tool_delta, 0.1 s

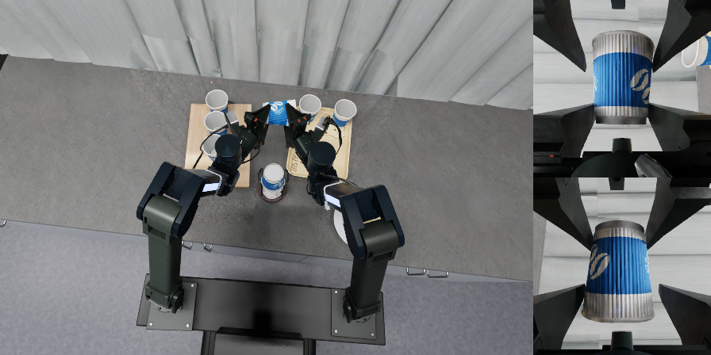R 66 744 446, -45 0 90, 0 -100 0, 83. L 12 748 453, 56 0 83, 1 100 -1, 59. Camera 1002, 1 94 33, 100 -1 0

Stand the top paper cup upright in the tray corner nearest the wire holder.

R499498502501500500501 L500500500500500500499
